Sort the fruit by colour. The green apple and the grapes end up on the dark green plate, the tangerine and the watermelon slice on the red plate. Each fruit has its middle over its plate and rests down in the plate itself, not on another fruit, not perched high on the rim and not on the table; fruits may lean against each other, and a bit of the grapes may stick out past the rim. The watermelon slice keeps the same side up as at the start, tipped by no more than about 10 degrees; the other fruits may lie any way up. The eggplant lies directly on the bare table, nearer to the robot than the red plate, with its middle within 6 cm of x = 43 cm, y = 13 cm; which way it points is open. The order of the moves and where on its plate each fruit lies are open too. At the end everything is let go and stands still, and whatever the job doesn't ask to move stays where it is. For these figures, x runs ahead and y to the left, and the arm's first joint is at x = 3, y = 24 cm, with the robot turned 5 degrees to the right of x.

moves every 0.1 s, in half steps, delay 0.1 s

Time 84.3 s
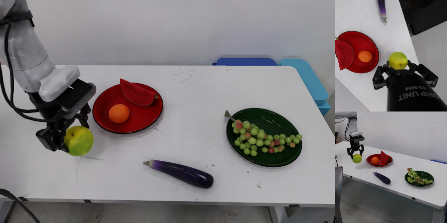C548 R436627334502600500459501409076e356539324

R566478512499492497500
R570482512499492497500
R570488512500492500500
R569490511500492500500
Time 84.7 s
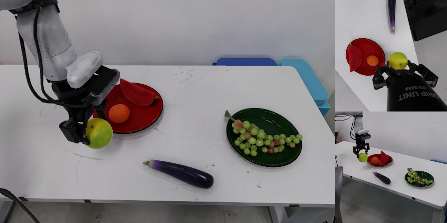C548 R450623337504600500466501406076e368533326

R570492510499492497500
R571492511499492497500
R570494512501490498500
R571494511501490498500
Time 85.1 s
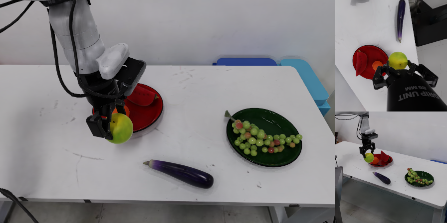C548 R466621340506600500474502403076e382528329

R571494511499492497500
R571494511499492497500
R571496511501490498500
R571494511501490498500
